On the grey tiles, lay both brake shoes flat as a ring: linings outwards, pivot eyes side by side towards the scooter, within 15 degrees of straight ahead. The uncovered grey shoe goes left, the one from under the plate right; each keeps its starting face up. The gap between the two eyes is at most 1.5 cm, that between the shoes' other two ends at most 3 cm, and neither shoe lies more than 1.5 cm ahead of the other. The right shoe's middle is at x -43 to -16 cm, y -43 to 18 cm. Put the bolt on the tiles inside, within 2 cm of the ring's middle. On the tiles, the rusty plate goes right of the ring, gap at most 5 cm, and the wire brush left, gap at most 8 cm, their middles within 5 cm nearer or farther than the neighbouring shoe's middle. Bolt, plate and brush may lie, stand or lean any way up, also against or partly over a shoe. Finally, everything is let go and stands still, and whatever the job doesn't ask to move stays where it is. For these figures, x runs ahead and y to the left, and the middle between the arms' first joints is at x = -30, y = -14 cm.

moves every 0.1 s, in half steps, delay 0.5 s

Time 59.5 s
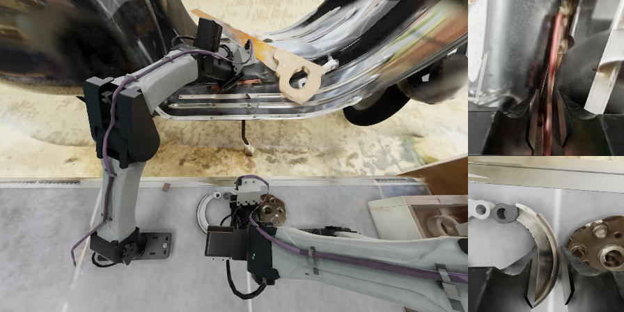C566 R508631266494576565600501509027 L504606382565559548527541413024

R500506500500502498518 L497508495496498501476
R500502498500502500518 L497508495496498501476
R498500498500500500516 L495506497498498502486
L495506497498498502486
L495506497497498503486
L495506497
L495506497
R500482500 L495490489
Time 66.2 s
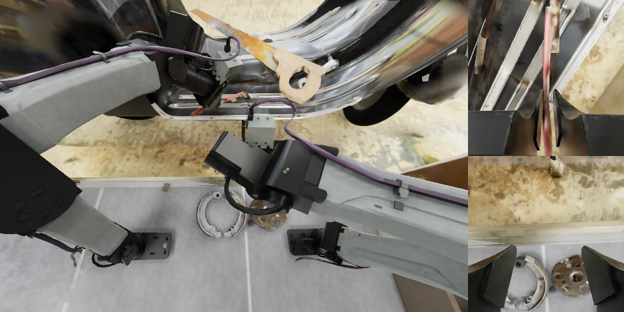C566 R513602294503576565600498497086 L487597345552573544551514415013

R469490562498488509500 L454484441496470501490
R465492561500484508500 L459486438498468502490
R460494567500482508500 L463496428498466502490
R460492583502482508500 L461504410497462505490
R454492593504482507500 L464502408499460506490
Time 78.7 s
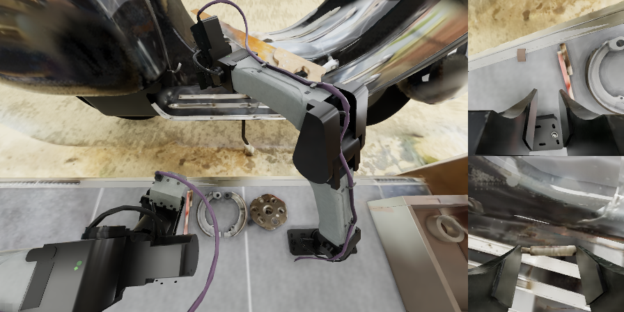C566 R484595375481552583596492526071 L457609265500572570594524476028

R498508502
R498510502
R498510502
R504512472494500499490 L499500506498494500500
R509512442488500503490 L497500513496488501500
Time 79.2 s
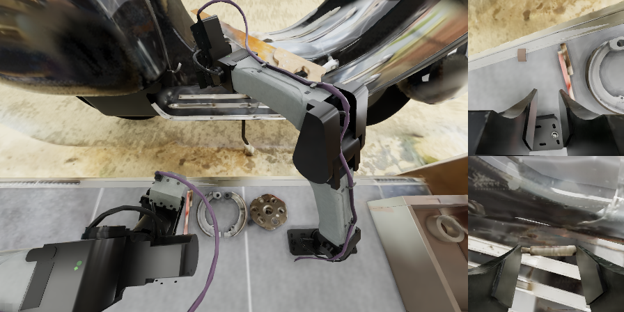C566 R483595375481551584596493526071 L457609265499572570594524476028

R513514429486500501490 L497500515497488503500
R515490412489502505490 L500498516495488503500
R514460409492502510490 L506498517492488502500
R518452401492504512490 L508496519490486500500
R516454427496504511490 L515498513491492498500
R520470426494504510490 L519498512489494496500
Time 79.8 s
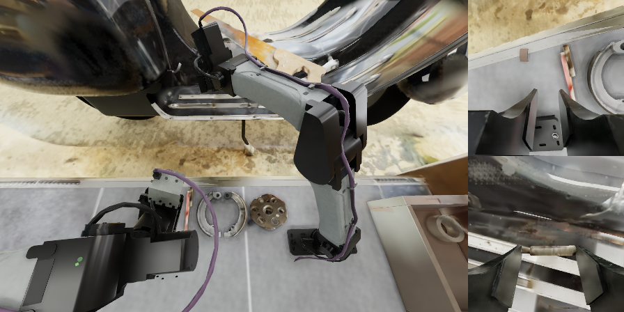C566 R484600372482555582596494526071 L455609266496572570595524480028

R524488417491504506490 L520500514489494496500
R529498401487504505490 L519498518488490494500
R521488421491504504490 L522500514490494494500
R521484421491504506490 L522498514490494492500
R528492416489504507490 L520498516490494490500
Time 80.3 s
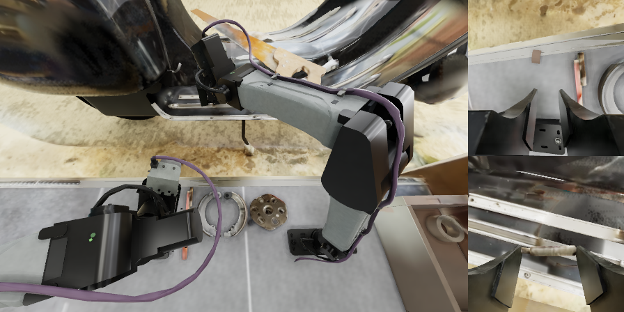C566 R485599357480559578597500525071 L452609270485572567595529490028

R538504399485504506490 L518496523490492490500
R530502417489504505490 L521498518490496490500
R528500418489504505490 L521498518490498490500
R531506411487502505490 L519498518489498488500
R538514399485502506490 L515496521491496486500
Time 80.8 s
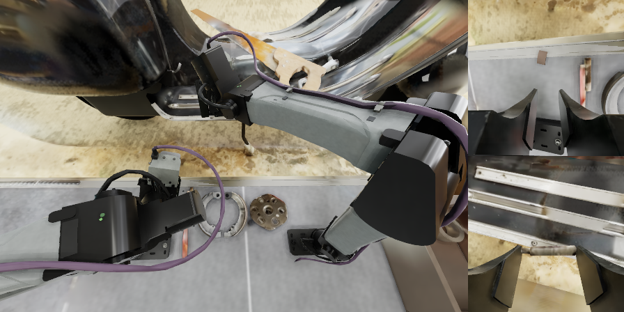C566 R487599343478562575597505524071 L450608273477574563595532497028

R534510416486502503490 L519496518493498485500
R530510417487502505490 L521494520492498483500
R531516411484504504490 L519492520494498483500
R537526395482502502490 L516490525494498481500
R534520414486502501490 L519492520496500482500
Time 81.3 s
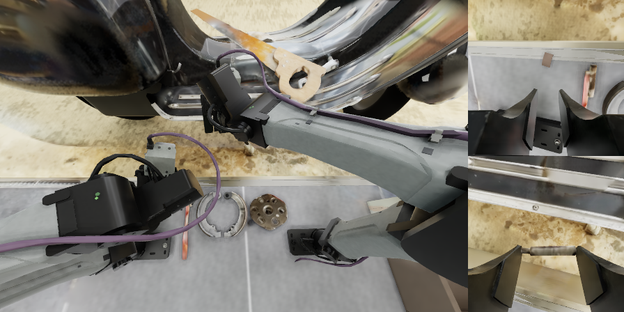C566 R491600328476565572597512522071 L448608276473577557595531503028

R534520416485504499490 L519490522497500480500
R533526412485508497490 L520488524499502480500
R536536397482508494490 L516484527499498478500
R538532415484508491490 L522486524501502479500
R537534422485510489490 L524486523501502479500
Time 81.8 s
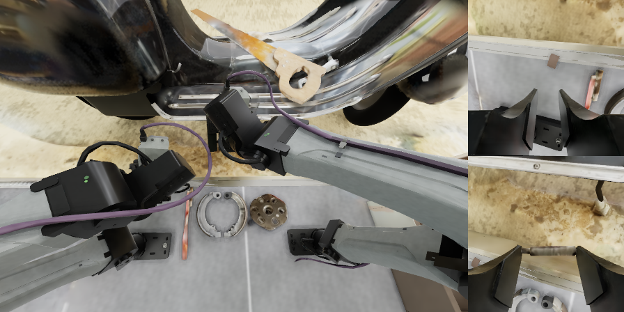C566 R493602314472567568596519521071 L444608278470581551595530508028

R535538420486512485490 L524484523502502481500
R533546404485512481490 L520482526504500481500
R537538422487510480490 L522484526504502481500
R541544429488514476490 L522484524504502483500
R541550429489516470490 L524484525504502483500
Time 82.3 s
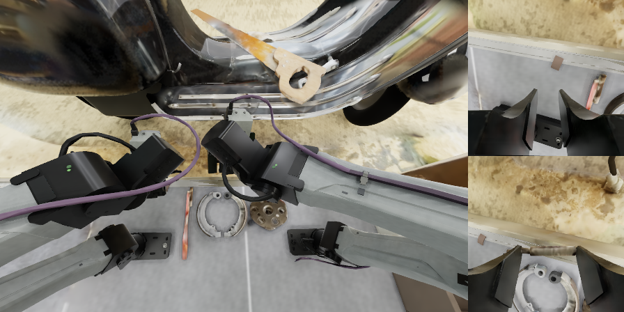C566 R493605299470570564595524519071 L442607280471583547596527512028

R535558418490518463490 L525480527506502482500
R532550433490514467490 L524484525505502485500
R532538450495516470490 L524484523505502485500
R532528460498518472490 L523486521505502485500
R528528463500516471490 L523486521505502487500
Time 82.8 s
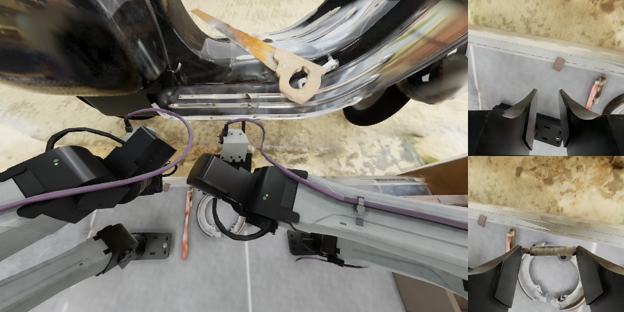C566 R491608285473574561596523515071 L440606281471585545596524515028

R530530462500512471490 L523488519505502487500
R540526470500512471490 L523488519505502487500
R543522480502510473490 L521488520503502487500
R542518486502508473490 L523488519505502487500
R542516488502506475490 L523488519503504487500
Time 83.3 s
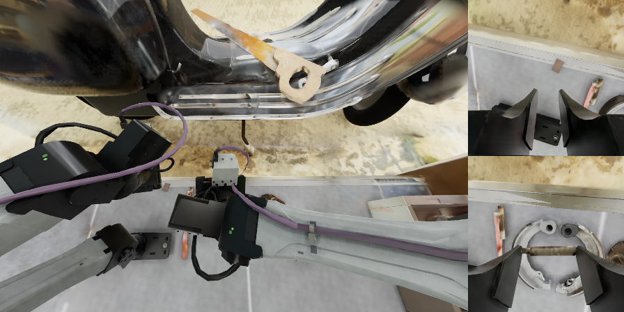C566 R488617272484580558599514509071 L440604282472585545596522518028

R543514490502506475490 L522490517504504489500
R543514490502504475490 L522490517504504489500
R543514490502504473490 L522490517504504489500
R544510494502502473490 L522490517504504489500
R547506497502502475490 L518492516504504489500
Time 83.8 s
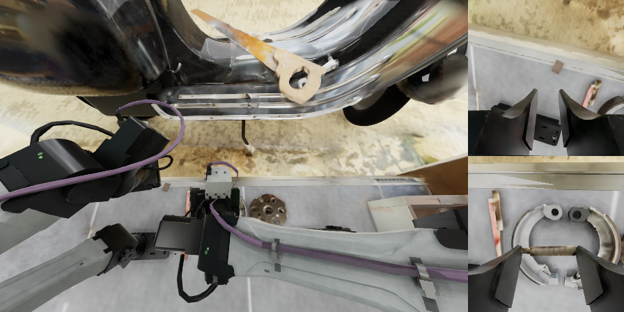C566 R486621266490581557599510504071 L440604283472585545596521519028

R547504499503502477490 L515496513502502491500
R548502501503500477490 L510500508
R548502501505500476490 L508500506
R548502501504500474490 L503500503
R545502500503500477490
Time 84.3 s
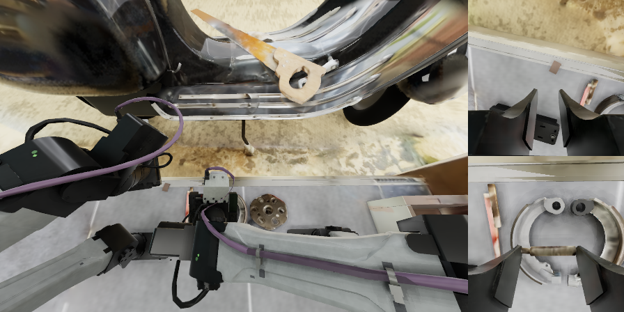C566 R485624264492582557600508502071 L441602284475585546596519519028

R539502501501500479490
R533502501500500484490
R525502500501500487490
R515502501501500494490
R508502500
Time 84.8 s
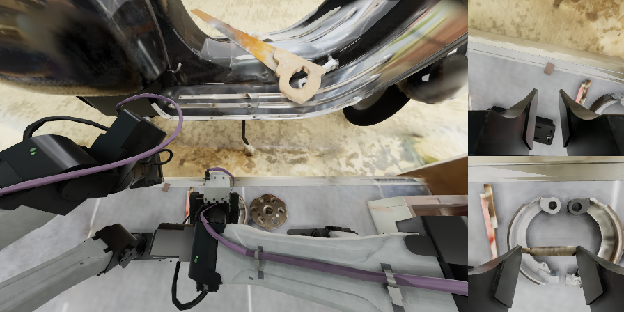C566 R487624264495582558600505502071 L442602285478586547597515518028

hold
hold
hold
R502516498
R501534496
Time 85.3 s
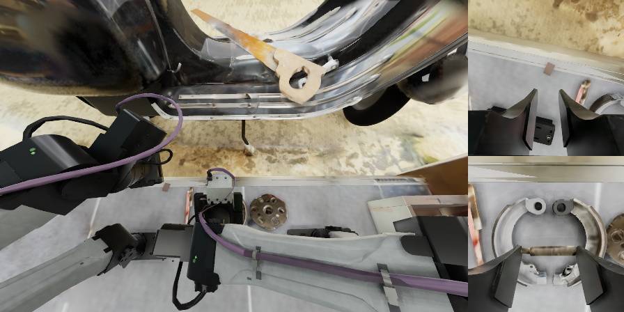C566 R491624264501581558600498502071 L442602285478586547597515518028

R501542496
R501550496
R498542498
R494532499
R492526500
R494524499
R496522499
R498522498
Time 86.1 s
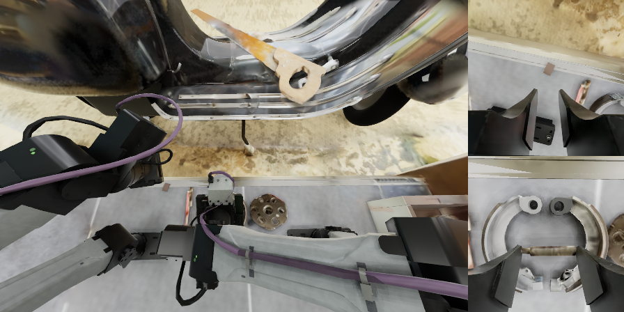C566 R492628263503581558600495502071 L442602285478586547597515518028

R500518498
R500518500
R500516500
R500516500
R500516500
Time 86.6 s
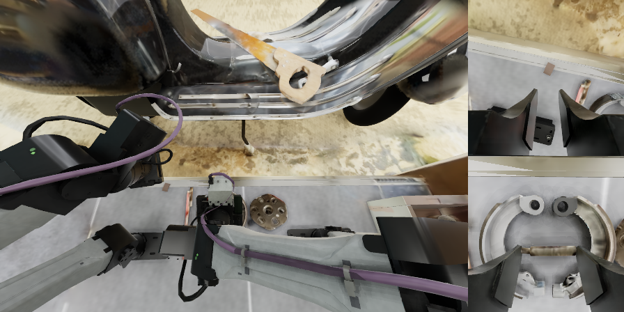C566 R491630264502581558600497502071 L442602285478586547597515518028

R502516500
R500512500500500500514
R498506498500500500512
R496502499500500502510
hold
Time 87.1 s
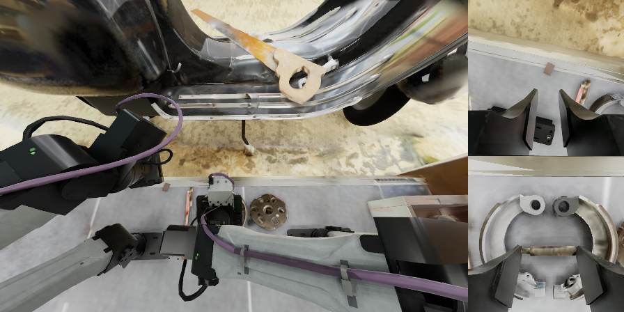C566 R491631263501581558600497502071 L442602285478586547597515518028

hold
hold
R502484500
R502468500
R502444500
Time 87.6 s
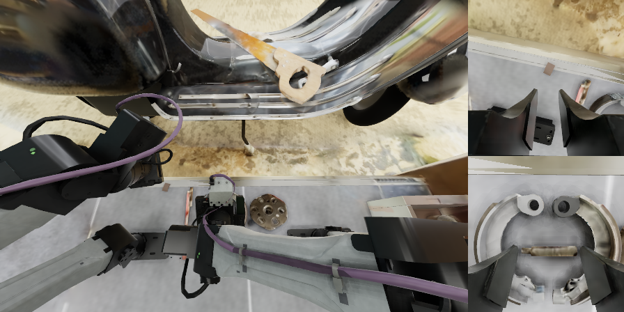C566 R491633263501581558600497502082 L442602285478586547597515518028

R502420500
R496394501
R498380500
R506390501
R514406499
R518436498
R516454498
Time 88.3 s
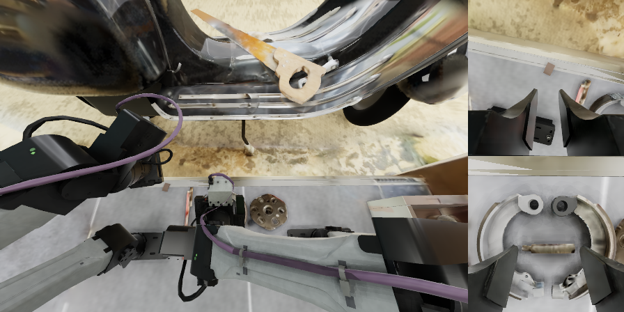C566 R491629263502581558600496502082 L442602285478586547597515518028

R514464499
R508464500
R504464499
R502464500
R500468500
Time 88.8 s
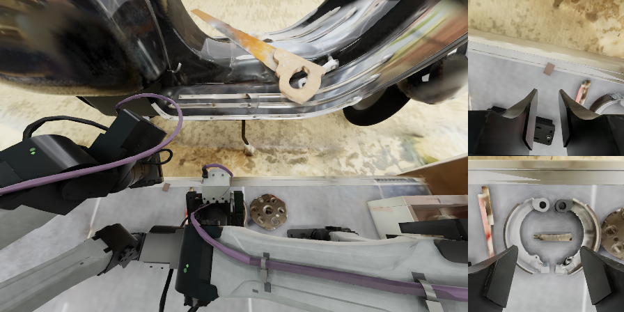C566 R490616263501581559600497502082 L442602285478586547597515518028

R500480500
R502494500
hold
hold
hold
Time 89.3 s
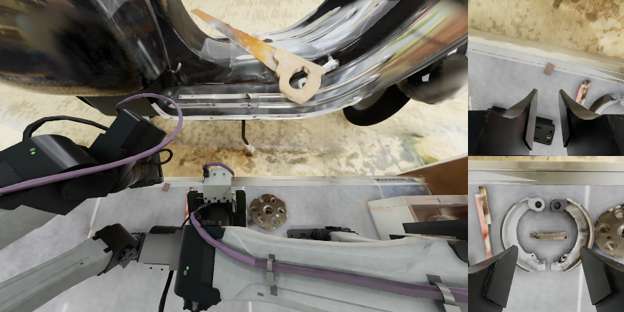C566 R491613263502581559600497502082 L442602285478586547597515518028

hold
hold
hold
hold
hold
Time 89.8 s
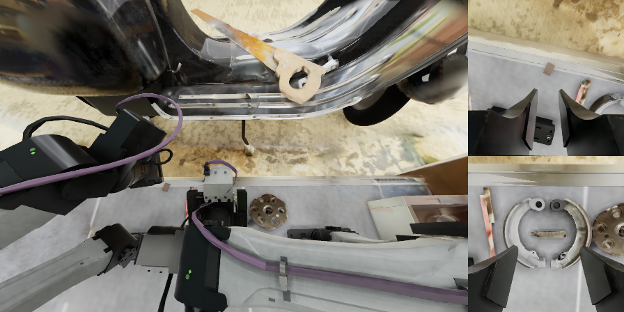C566 R491611263501581559600498502082 L442602285478586547597515518028

hold
hold
hold
hold
hold
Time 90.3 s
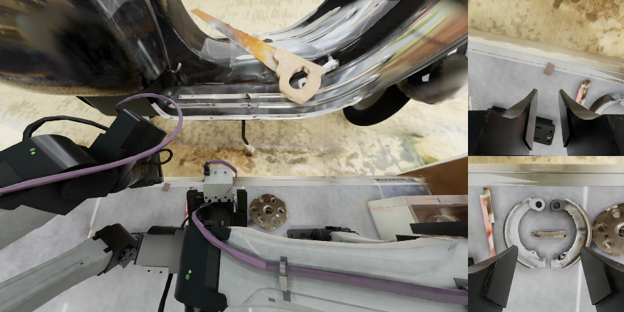C566 R491611263501581559600498502082 L442602285478586547597515518028

hold
hold
hold
hold
hold
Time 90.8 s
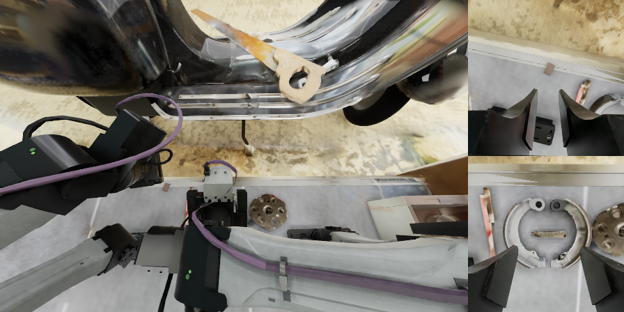C566 R491611263501581559600498502082 L442602285478586547597515518028

done
